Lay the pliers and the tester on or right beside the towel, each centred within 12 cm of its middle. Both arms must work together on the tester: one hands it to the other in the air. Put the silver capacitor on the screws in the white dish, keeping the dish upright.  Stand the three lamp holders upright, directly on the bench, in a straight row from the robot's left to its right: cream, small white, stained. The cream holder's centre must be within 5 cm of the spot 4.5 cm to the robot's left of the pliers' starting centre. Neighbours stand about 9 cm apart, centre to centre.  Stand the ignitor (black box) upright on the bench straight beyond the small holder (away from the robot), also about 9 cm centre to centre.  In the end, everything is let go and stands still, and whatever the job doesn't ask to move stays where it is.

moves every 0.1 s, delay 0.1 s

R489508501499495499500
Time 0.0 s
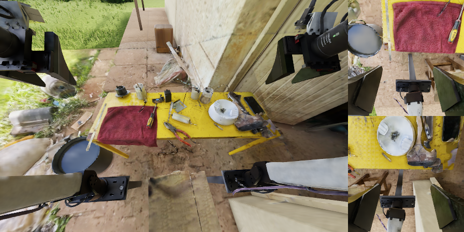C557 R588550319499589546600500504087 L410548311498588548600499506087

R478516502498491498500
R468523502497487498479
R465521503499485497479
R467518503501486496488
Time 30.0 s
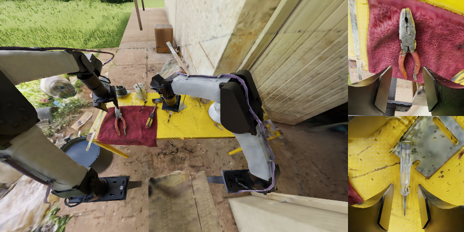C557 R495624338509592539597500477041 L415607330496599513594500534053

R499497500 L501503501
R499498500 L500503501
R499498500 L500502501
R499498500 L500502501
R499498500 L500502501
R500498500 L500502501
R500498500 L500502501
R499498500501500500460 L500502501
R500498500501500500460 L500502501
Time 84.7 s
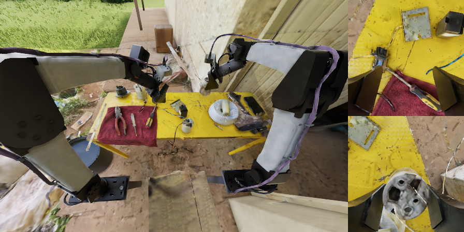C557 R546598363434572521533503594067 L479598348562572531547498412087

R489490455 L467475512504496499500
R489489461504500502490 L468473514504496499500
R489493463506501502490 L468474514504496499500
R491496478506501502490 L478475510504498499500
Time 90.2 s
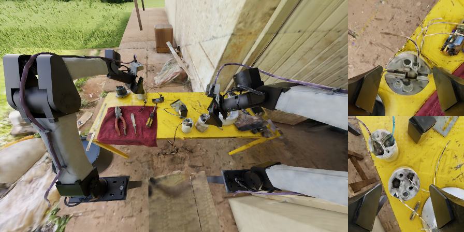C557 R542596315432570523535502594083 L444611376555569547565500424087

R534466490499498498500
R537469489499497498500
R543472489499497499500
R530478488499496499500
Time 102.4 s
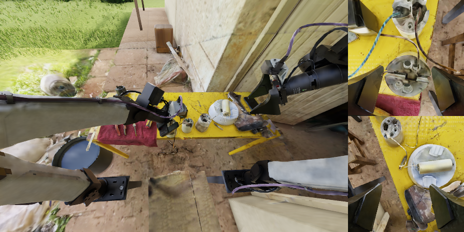C557 R576575313432570521532502595083 L497610306570570514519500402083

L488445498
L474446496499501502500
L459456492497501505500
L448476487495501508500
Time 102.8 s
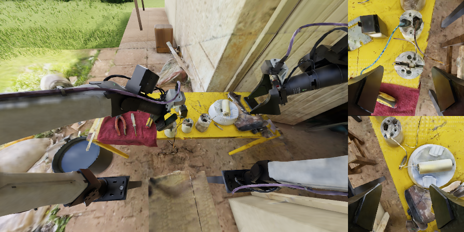C557 R576575313432571521532502595083 L490590307571569518521503402083

L446490483494502510500
L448496482494504510500
L464498485495504507500
L465495487496505506500
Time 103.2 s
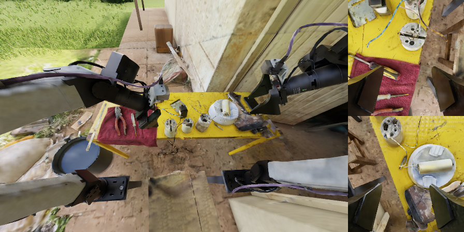C557 R576575313432571521532502595083 L477588305565574516522501403083

L463493486497505505500
L455490488497504506500
L467491488498504504500
L468491486497505505500
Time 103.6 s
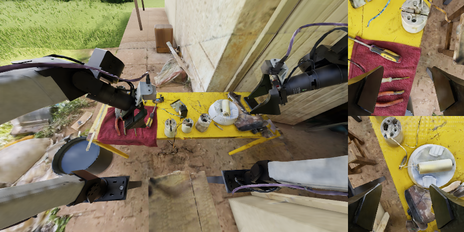C557 R576575313432571521532502595083 L465585304561578515523502403083

L465492484497505505500
L456490486497504506500
L467492486497504504500
L468492484496505504500
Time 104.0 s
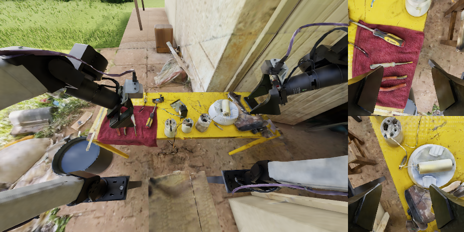C557 R576575313432571521532502595083 L454583303557581516523503403083

L465493482495505505500
L460491484496504505500
L469493484496504504500
L474496483495505504500
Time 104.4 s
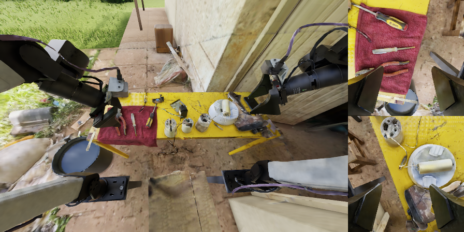C557 R576575313432571521532502595083 L442580302553583515522504403083

L477497483494505504500
L476497485494504504500
L478498487494503504500
L481501487493503504500
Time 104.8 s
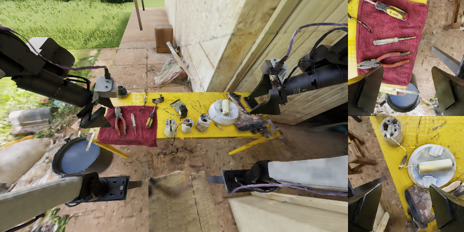C557 R576575313432571521532502595083 L437578300552584516521505402083

L484503488493503503500
L485504488493503503500
L485503489493502503500
L486502489493502503500
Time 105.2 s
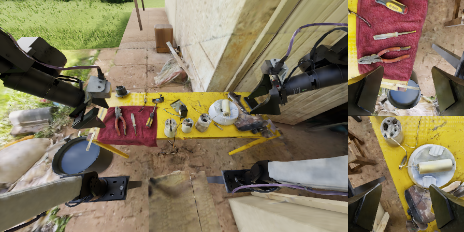C557 R576575313432571521532502595083 L433577299551585515520506402083

L486502490493502503500
L489504490492502503500
L491504490492502502500
L493505490492502502500
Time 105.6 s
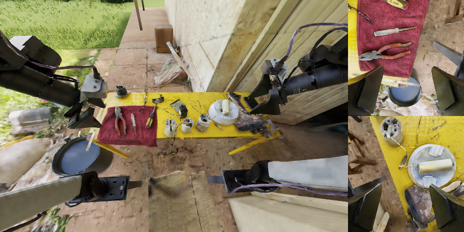C557 R576575313432571521532502595083 L432577299550585515519506402083

L494504490493501502500
L495504490493501502500
L495504491493501502500
L495504492494501501500
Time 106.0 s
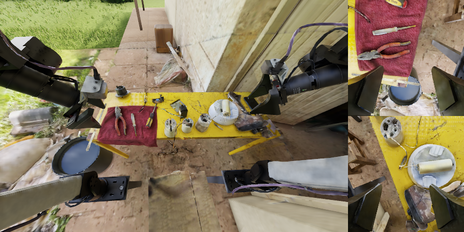C557 R576575313432571521532502595083 L431577298549586512518504402083

L497503494495500501500
L498501495
L500500497
hold
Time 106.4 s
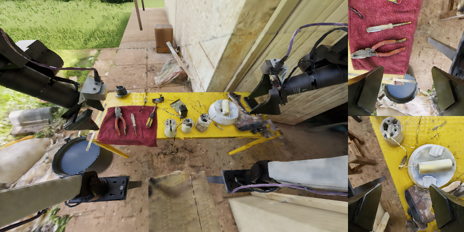C557 R576575313432571521532502595083 L430578297548587509518500402083

hold
hold
hold
hold
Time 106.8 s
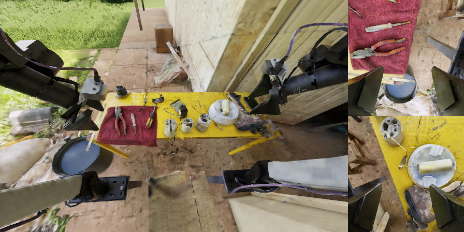C557 R576575313432571521532502595083 L430578297548587508518499402083

hold
hold
hold
hold
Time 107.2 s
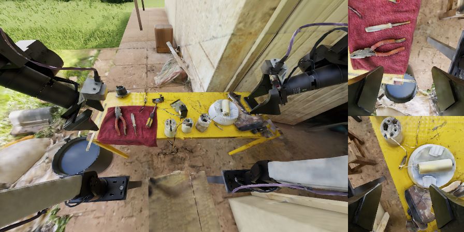C557 R576575313432571521532502595083 L430578297548587508518499402083

hold
hold
hold
hold
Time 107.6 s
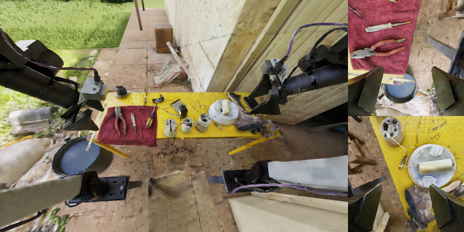C557 R576575313432571521532502595083 L430578297548587508518499402083

done
